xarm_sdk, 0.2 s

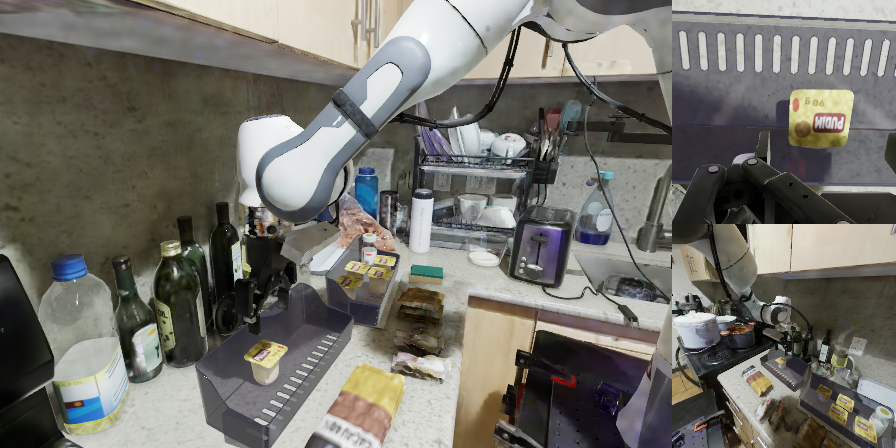R 596 183 130, 1 3 -100, -15 99 3, 84. Camera 200 578 487, 52 -80 -31, -84 -55 1
arm.set_servo_cartesian([596.1, 182.7, 130.0, 178.4, 0.6, -171.6])
arm.set_gripper_position(811)

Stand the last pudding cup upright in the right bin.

arm.set_servo_cartesian([609.0, 189.7, 123.0, 180.0, 0.1, -172.6])
